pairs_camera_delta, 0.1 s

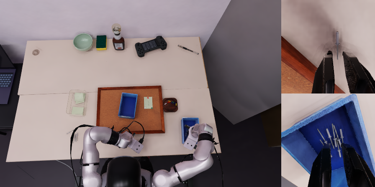R 276 230 1070, -2 34 94, -89 -44 14, 15. L -74 275 1086, -3 35 93, -54 78 -31, 14. Camera 1130, 1 -35 -94

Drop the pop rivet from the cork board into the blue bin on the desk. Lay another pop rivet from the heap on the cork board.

R: position x=-3 y=-4 z=-26 rotation rx=-0.8 ry=-2.2 rz=-8.6 grip=+1 | L: position x=-13 y=-5 z=-19 rotation rx=-0.6 ry=-1.8 rz=-6.0 grip=-1
